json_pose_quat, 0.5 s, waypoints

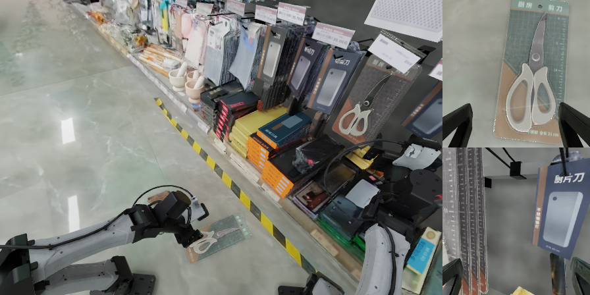R 310 -480 449, 89 -37 25, -40 -91 7, 98. L 177 90 106, 30 -48 -82, -82 -57 3, 79. Camera -114 -3 821, 70 3 -72, 7 -100 3
{"right": {"position": [0.310, -0.480, 0.449], "rotation": [0.182, 0.604, -0.100, 0.769], "gripper": 0.098}, "left": {"position": [0.177, 0.090, 0.106], "rotation": [0.151, 0.849, -0.437, 0.255], "gripper": 0.079}}

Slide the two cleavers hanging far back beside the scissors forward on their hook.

{"right": {"position": [0.315, -0.498, 0.409], "rotation": [0.230, 0.635, -0.161, 0.720]}, "left": {"position": [0.176, 0.055, 0.094], "rotation": [0.167, 0.821, -0.468, 0.282], "gripper": 0.078}}
